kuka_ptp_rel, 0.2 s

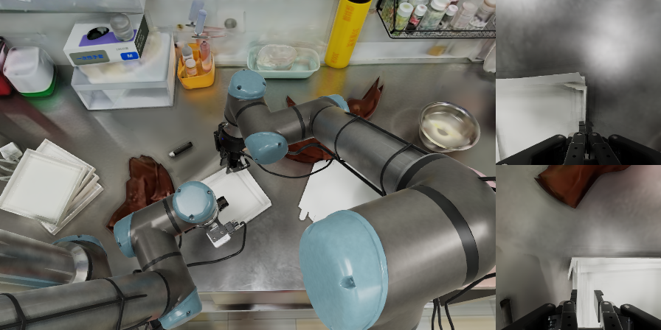R joints 115 -63 99 -123 -78 -104, 460 121 54, -13 16 -98, -77 -64 0, 26. L joints 32 -99 152 -148 -78 -97, 316 159 26, 22 5 -97, -63 77 -10, 3. Camera 15 33 942, 45 3 -89, 9 -100 1

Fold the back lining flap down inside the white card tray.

R: PTP_REL {A1 0.13, A2 1.25, A3 -0.16, A4 -1.08, A5 -0.10, A6 -0.14}
R: GRIP(33.1)
L: GRIP(0.0)
